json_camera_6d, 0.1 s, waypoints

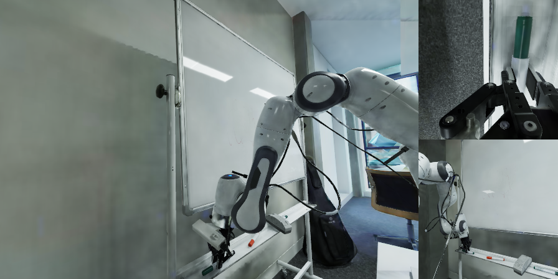R 28 468 664, -13 99 10, -66 -16 73, 21. Camera 439, -3 -100 8
{"arm": {"position": [0.028, 0.468, 0.664], "rotation": [-0.735, -0.031, -0.677, -0.665, -0.163, 0.729], "gripper": 0.021}}

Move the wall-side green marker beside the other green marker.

{"arm": {"position": [0.027, 0.473, 0.667], "rotation": [-0.734, -0.031, -0.678, -0.663, -0.182, 0.726], "gripper": 0.000}}
